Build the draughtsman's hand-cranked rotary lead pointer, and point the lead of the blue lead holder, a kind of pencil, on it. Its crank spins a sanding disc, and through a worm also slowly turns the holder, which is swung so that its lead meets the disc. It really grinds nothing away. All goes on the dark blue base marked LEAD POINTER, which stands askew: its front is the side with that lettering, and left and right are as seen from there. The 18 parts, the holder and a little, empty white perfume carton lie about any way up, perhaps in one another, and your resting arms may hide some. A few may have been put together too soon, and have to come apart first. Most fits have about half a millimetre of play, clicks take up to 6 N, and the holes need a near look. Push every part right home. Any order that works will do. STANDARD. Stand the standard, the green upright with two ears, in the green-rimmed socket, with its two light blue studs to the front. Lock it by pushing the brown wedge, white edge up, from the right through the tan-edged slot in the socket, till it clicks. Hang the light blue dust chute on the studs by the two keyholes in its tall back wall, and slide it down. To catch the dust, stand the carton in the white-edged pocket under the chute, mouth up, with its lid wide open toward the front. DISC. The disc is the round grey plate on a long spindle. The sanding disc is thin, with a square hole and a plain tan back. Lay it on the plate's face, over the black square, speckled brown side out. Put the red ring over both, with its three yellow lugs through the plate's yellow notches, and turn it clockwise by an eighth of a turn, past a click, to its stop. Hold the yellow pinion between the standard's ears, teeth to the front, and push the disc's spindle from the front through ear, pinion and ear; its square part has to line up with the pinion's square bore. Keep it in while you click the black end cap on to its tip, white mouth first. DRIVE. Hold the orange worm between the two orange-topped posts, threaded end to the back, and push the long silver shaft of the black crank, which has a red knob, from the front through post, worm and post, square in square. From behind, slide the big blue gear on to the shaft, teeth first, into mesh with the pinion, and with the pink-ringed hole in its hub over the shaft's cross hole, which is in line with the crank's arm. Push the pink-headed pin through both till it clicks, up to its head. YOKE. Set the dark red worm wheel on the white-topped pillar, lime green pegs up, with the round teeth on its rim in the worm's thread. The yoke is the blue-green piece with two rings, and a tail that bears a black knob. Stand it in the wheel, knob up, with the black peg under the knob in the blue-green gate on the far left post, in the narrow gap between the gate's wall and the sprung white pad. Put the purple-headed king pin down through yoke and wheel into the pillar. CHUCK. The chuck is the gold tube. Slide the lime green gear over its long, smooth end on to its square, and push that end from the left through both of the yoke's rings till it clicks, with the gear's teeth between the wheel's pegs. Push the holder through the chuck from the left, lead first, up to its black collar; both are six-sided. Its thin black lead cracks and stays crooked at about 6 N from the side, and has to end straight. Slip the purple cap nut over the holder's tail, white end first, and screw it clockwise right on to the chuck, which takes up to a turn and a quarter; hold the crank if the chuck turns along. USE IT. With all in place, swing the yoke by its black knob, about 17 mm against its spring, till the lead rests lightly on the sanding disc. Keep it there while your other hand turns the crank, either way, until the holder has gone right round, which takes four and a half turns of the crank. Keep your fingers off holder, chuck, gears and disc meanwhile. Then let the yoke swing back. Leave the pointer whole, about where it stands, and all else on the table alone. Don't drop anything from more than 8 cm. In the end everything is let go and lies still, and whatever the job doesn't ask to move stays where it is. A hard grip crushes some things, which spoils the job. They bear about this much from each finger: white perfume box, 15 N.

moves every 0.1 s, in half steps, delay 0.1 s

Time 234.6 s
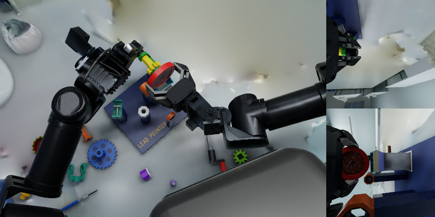C576 R493681321436524573424497435096e603630283 L478681338534568565553429547025e434643222

R498498506 L518504491
R498498506 L518504491
R498498506 L518504491
R499502502500500500514 L510502497498502499514
R502506501501500498509 L502498501500500500510
R500504500500500500507 L502498501500500500508
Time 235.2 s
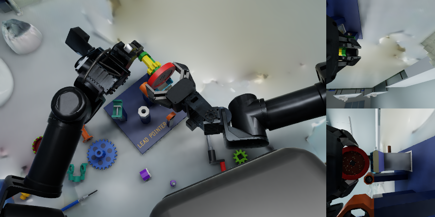C576 R493681321436523573424497435099e603630283 L479681338535568564553429547029e434643222

R501506498
R508502488 L496488492
R515500480 L492482487
R520502477 L488480485
R515504486 L492488491
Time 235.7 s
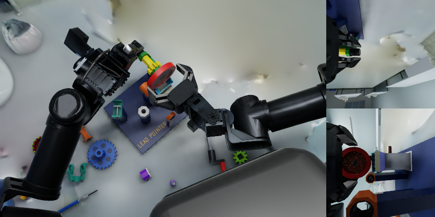C576 R494680319436523574424497435104e604630283 L478679336535569564553429547034e433643221

R510504489 L494490494
R510502489 L494490492
R511504487 L492490493
R512506489 L494490494
R510506489 L494492494
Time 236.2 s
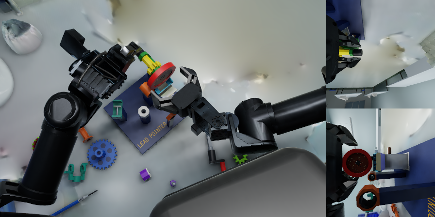C576 R496679316436523573424497435104e606629282 L477677333535568564553429547034e431643218

R510504489 L496492494
R510504489 L494492494
R509506492 L494492498
R506506496 L496496501
R503506497
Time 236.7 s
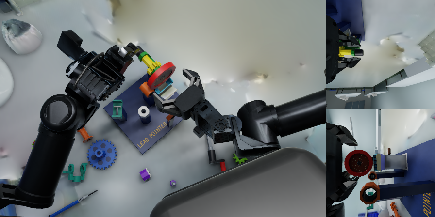C576 R498679315436523573424497435104e608628281 L476676332535568564553429547034e430643217

R503506497
R503506499
R503506499
R503506499
R503504499
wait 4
R521508494493500496460 L488500485494502504507
